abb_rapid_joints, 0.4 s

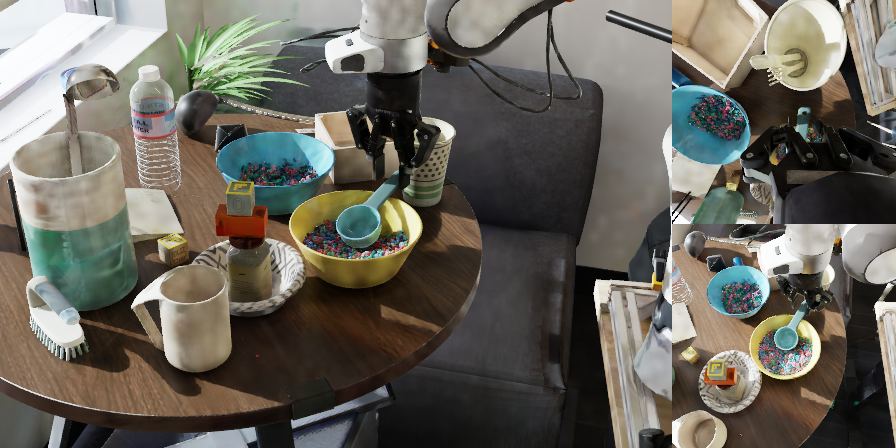R joints 16 -19 -15 -135 -7 116 -57, 445 -12 88, -1 -1 -100, -88 47 1, 39. Camera 361 1142 730, 12 -84 -53, -99 -14 0
MoveAbsJ [15.7,-19.0,-15.4,-134.9,-7.1,115.7,-56.8], vmax, fine, tool0;
g_MoveTo 39.3;

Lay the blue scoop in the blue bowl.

MoveAbsJ [15.4,-20.0,-15.6,-136.6,-7.2,117.1,-58.3], vmax, fine, tool0;
g_MoveTo 40.0;
